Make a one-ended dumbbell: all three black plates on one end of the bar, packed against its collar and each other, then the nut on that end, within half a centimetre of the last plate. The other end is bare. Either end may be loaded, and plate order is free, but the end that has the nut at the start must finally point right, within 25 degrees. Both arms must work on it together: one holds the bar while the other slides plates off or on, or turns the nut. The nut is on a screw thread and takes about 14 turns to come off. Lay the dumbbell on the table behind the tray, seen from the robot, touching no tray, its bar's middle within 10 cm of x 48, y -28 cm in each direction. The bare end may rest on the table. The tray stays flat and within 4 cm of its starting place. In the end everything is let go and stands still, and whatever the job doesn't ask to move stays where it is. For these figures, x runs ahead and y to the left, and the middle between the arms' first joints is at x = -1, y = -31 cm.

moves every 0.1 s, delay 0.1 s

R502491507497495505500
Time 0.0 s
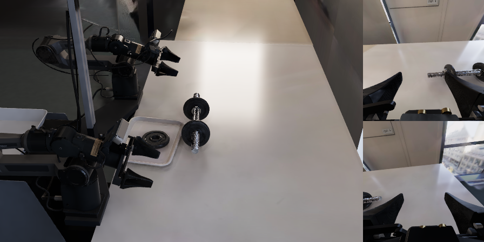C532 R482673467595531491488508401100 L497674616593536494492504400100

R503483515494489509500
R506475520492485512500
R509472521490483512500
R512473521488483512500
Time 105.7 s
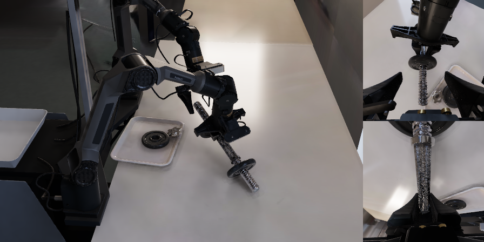C532 R527694530498591542411517459025 L520678545524586454413498451099

L502500499
hold
hold
hold
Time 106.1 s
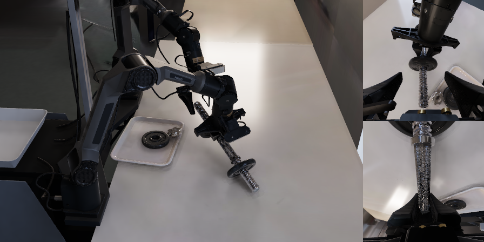C532 R527694530498591542411517459025 L521678544524585454413498451099

hold
L503508496
L506516492
L508521489
L507521488
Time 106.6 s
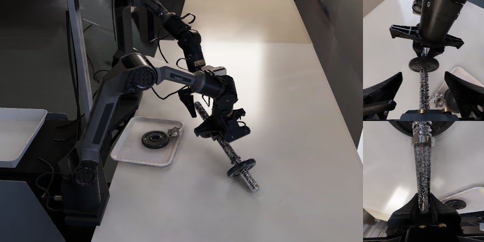C532 R527694530498591542411517459025 L522682543524586454413498451099

L506517488
L506515489
L506514490
L505514490
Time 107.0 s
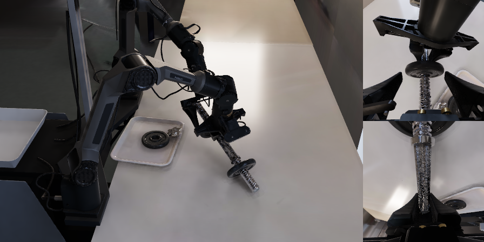C532 R527694530498591542411517459025 L524688539524586454413498451099

L503509493
L502503496
L501499498499501499476
L500499498499501499476
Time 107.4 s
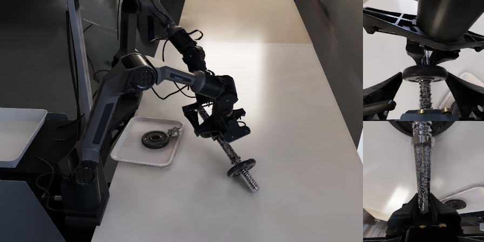C532 R527693530498591542411517459025 L524691538524585454413498452094

L501499500500500499482
L501499500500500499482
L501499500500500500482
L498497505
L495494509
L492492515
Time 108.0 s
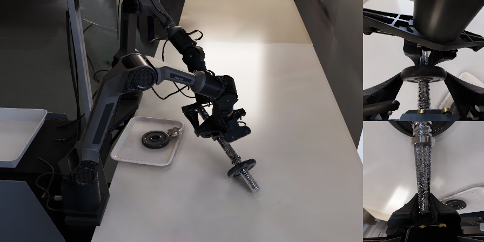C532 R527693530498591542411518459025 L524690538524585453412498452094

L489490520
R500502498 L484487527
R500502497 L481485533
R500502497 L478484536
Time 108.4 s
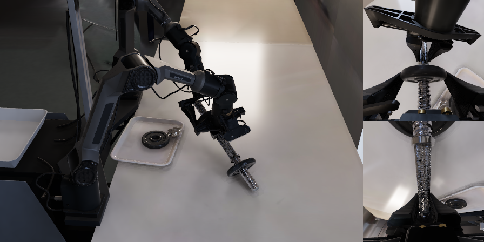C532 R527693531498590543411518459025 L521687545525585453412499452094

R500503497 L478484537
R500503497 L479485534
R500503498 L482486530
R500503498 L484488524
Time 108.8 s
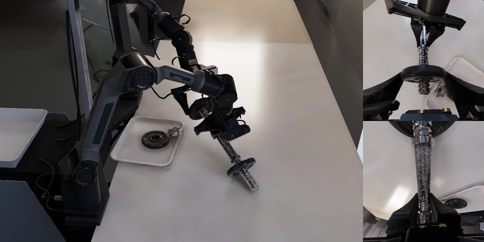C532 R527693531499590543411518459025 L515683555525585453412499452094

R500502498 L488492516
R500502498 L490493513
R500502499 L491493513
R499502499 L491493513
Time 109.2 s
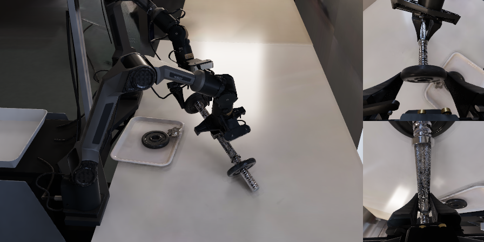C532 R528693531499591543411518459025 L512681560524585453412499452094

R499502499 L491493511
R499502499 L494491509
R499503500 L496487507
R498503500 L497487507498500497490
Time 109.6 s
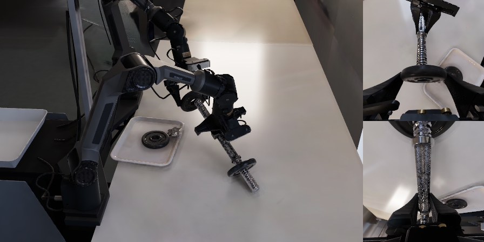C532 R528692531499590543411518459025 L510681564522586454412497452094

R498502501 L497488506498500498490
R499502501 L498489503
R499502500 L499490501
R499502500 L500490500
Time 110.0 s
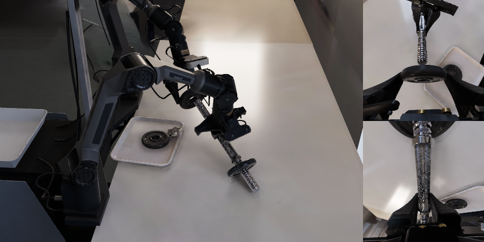C532 R528692531499590543411518459025 L509681565523586454412497452094

R499502500 L500490499
R499502501 L500490499
L500490499
L501492499
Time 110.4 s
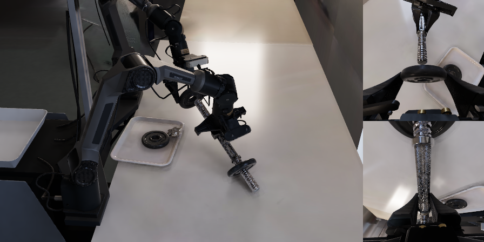C532 R528692531499590543411518459025 L509680566523586454412498452094

L501495499
L502496498
L502497498
L502497498
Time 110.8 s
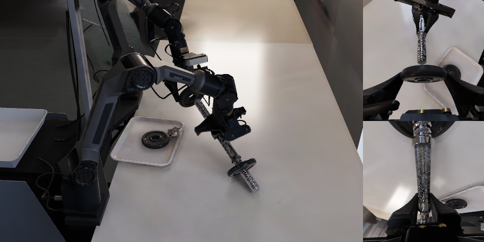C532 R528692531499590543411518459025 L508679566523585453412498452094

L501498499
hold
hold
hold
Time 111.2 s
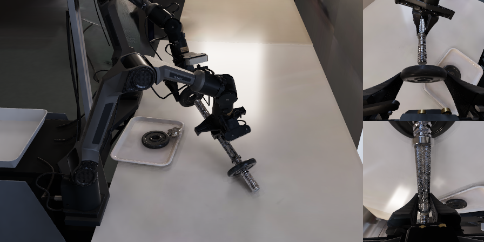C532 R528692531499591542411518459025 L509678565524585453412498452094

R497509503494500496490
R495517507488500493490
R496523508484501490490
R496527507483502489490
R497529505483502489490
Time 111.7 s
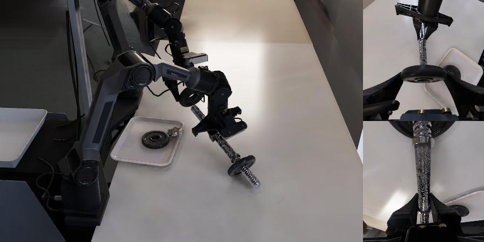C532 R526697533507596528414520453025 L509678565524585453412498452094

R497530504483503489490
R498529502485503490490
R499528500487503491490
R499527498488502493490
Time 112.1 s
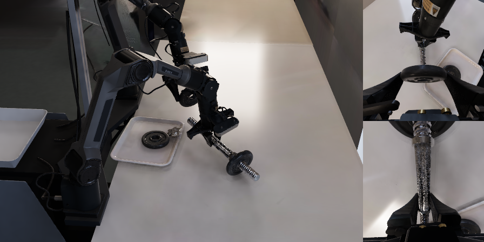C532 R525704536518598511416522450025 L509678565524585453412498452094

R500527497488502493490
R500522495491502495490
R500517494495502498490
R500514493497502500514
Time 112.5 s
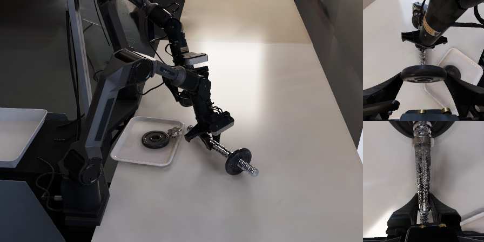C532 R525707537525597503417523449025 L509678565524585453412498452094

R499514492497501500508
R499514492497501500505
R496519491496501502500
R495518491496501503500
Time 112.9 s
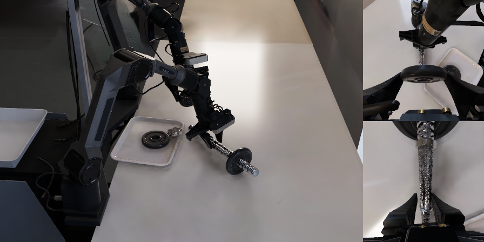C532 R526705537528596504418526449033 L509678565524585453412498452094

R494517491497501503500
R494515492497501503500
R501509481497501503500
R511502472498501502500
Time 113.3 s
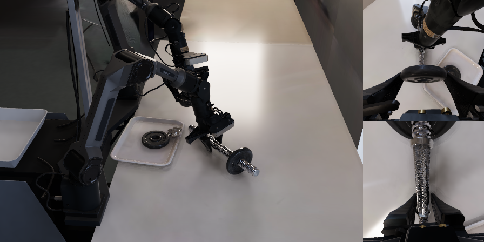C532 R526709536527596502418524448032 L509678565524585453412498452094

R516498467
R514497468
R511495474
R505495485
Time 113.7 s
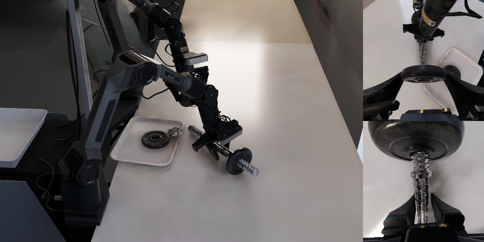C532 R532709525527596501417523449032 L509678565524585453412498452094

R504495488
R503495490
R504495490
R504495491
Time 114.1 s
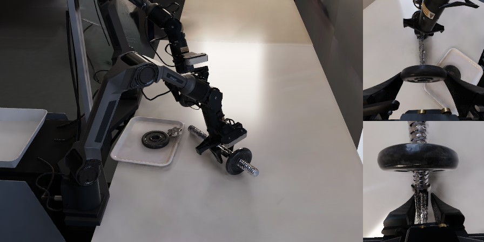C532 R534709522526597501417523449032 L509678565524585453412498452094

R503495492
R503495492
R503495492
R503495493
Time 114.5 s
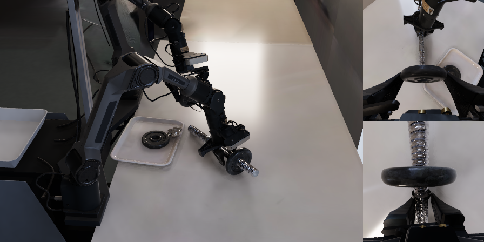C532 R535708519526597501417523448032 L509678565524585453412498452094

R501495496
R500495499
R500495499
R500495499
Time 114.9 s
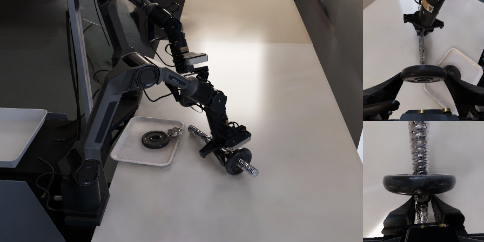C532 R536708518526597501417522448032 L509678565524585453412498452094

R500495499
R500495499
R500495499501500501468
R500496499500500501468
R499498498500500501479
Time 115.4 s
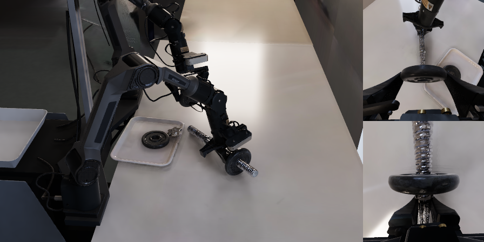C532 R536708519526597502418524449022 L509678565524585453412498452094

R499498498500500500478
R499498498499500500478
R499498498
R499499499
R500499499
hold
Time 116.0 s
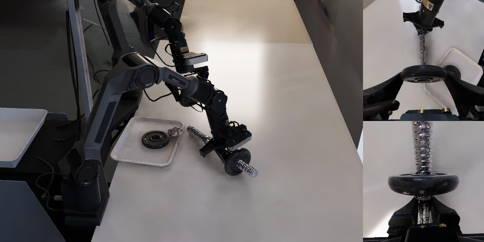C532 R536708518525597502417523449022 L509678565524585453412498452094

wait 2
R501492500
R501486500
R501472500
R504458502
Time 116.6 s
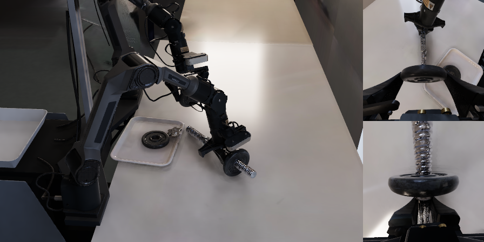C532 R534708517522597500416519449022 L509678565524585453412498452094

R508447505501494496490
R514436510502489492490
R517432514502481489490
R518432516501476486490
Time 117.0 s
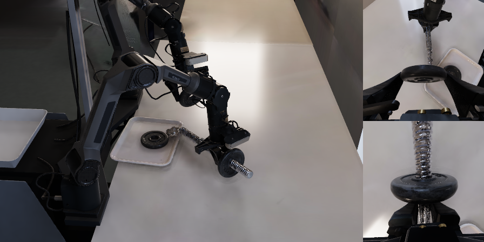C532 R530702513513599493418507443022 L509678565524585453412498452094

R517436515500474485490
R515440514500474485490
R515442512500474485490
R515443512500474484490
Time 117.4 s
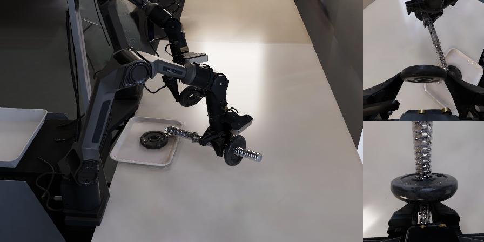C532 R530694512516598493438504422022 L509678565524585453412498452094

R516444511500475482490
R515446510500475480490
R514448510500475479490
R515449511500475478490
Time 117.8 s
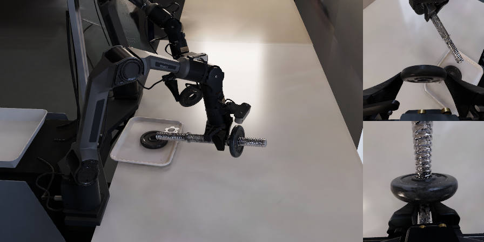C532 R530688510523597492460502408022 L509678565524585453412498452094

R517448513502474477490
R518447514503474476490
R519446514504474475490
R520445513505474474490
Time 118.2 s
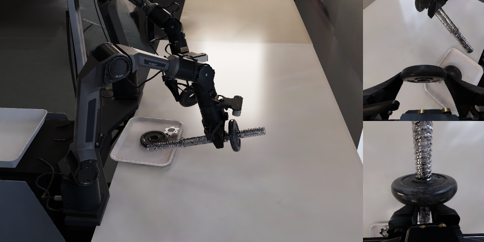C532 R528684510531595496486501401022 L509678565524585453412498452094

R520444511506475474490
R521444512507476474490
R522446515508482476490
R523446517509485477490
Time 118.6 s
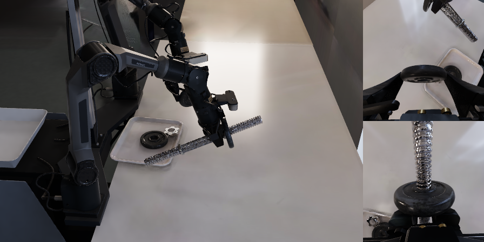C532 R527681507538592504512500401022 L509678565524585453412498452094

R523446518510485477490
R523444517511485476490
R524445517511488476490
R524445516511485475490
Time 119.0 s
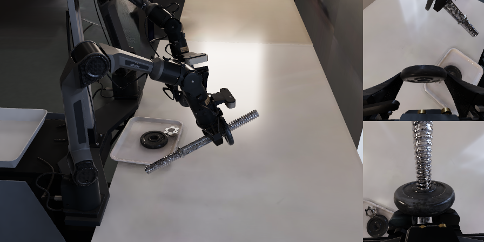C532 R526680507540591513526502404022 L509678565524585453412498452094

R524444515512482473490
R526444515511486474490
R528445514509493476490
R530445514510500478490
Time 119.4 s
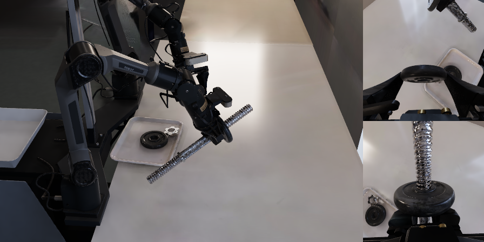C532 R524679508540589524544505410022 L509678565524585453412498452094

R530446512510502479490
R530446512510503479490
R530446512509503479490
R529451510508503480490
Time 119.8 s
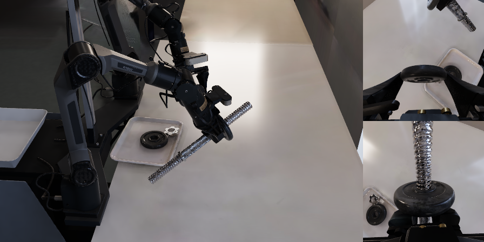C532 R525676509543586526544506410022 L509678565524585453412498452094

R525460509507502484490
R519474506505502488490
R511487503502501493490
R505496501500501497490
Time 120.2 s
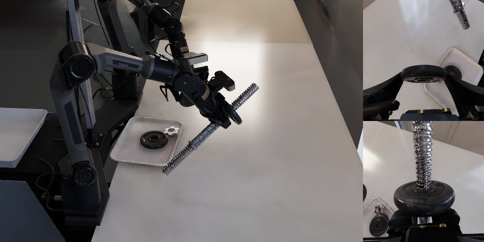C532 R531667511555578530542505409022 L509678565524585453412498452094

R502500500
hold
hold
hold
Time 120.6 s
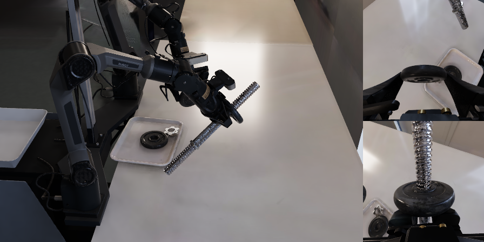C532 R531667511555578530542505409022 L509678565524585453412498452094

R500500499500492498490
R498499498499484497490
R496500496498477497490
R493503495497475498490
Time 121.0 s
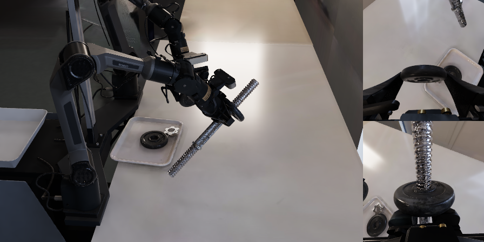C532 R532665511554575537554503416022 L509678565524585453412498452094

R489505496497474500490
R488505499498473502490
R487507502499473503490
R486508503499473504490
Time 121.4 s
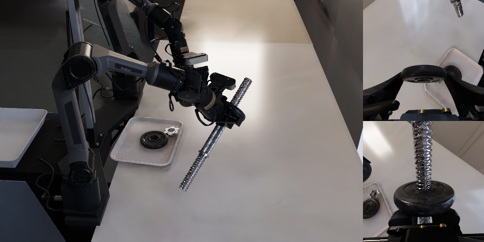C532 R532666507546576546574496433022 L509678565524585453412498452094

R484512504499473505490
R482515505498472506490
R480516506498471506490
R479516507498471507490
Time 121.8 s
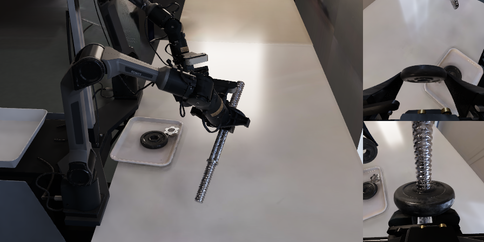C532 R532669506534579551589491455022 L509678565524585453412498452094

R478517507498471507490
R476518507497471507490
R475519507497471507490 L502493496500502500490
R474520507497471507490 L504487493500504500490
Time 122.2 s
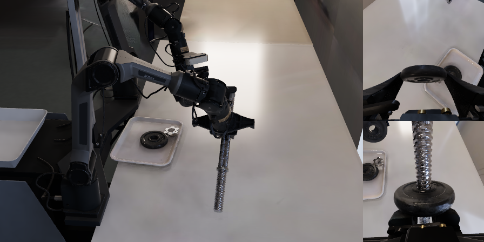C532 R531675505522583550597486480022 L509678565524585453412498452094

R474523508496472507490 L507485487501508500490
R474525509495473507490 L508488483502511501490
R473527511497479508490 L508493481504512502490
R473528511499486509490 L507495481505513502490
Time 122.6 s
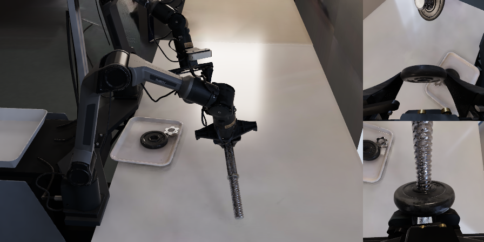C532 R531682504514588545598482504022 L513672560520584450409498459094

R473520510501491510490 L503498487504510502490
R474517509503494510490 L503499488504510502490
R474514508504495511490 L503499488504510502490
R474513507504495511490 L503499488504510502490
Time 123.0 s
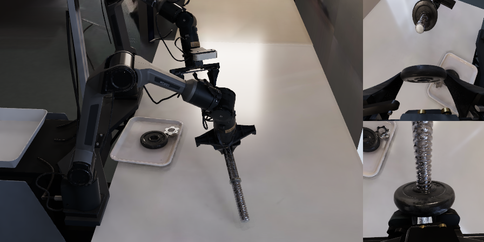C532 R531686504513589543598481508022 L515670555514586451405498468094

R473511508504495511490 L501500492503507501490
R472511509505495511490 L500500493503506501490
R472510509505495511490 L499501493503506501490
R472510509505495511490 L500500492503506501490
